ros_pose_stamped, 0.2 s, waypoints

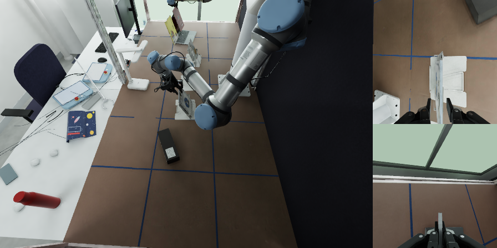R 562 -988 237, -42 -35 -84, -91 18 38, 8. L 457 292 190, -43 0 -90, 90 3 -43, 34. Camera 375 1096 1008, 2 -55 -84, -100 -3 0
right_pose: {position: {x: 0.5618, y: -0.9878, z: 0.2369}, orientation: {x: 0.641, y: -0.713, z: -0.010, w: 0.282}}
right_gripper: {position: 0.0085}
left_pose: {position: {x: 0.4569, y: 0.2924, z: 0.1903}, orientation: {x: -0.679, y: -0.700, z: 0.156, w: 0.158}}
left_gripper: {position: 0.0343}

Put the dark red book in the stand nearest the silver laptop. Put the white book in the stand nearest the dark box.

right_pose: {position: {x: 0.5502, y: -0.9617, z: 0.3245}, orientation: {x: 0.684, y: -0.620, z: -0.033, w: 0.383}}
right_gripper: {position: 0.0000}
left_pose: {position: {x: 0.4671, y: 0.2927, z: 0.2108}, orientation: {x: -0.680, y: -0.700, z: 0.153, w: 0.152}}
left_gripper: {position: 0.0340}
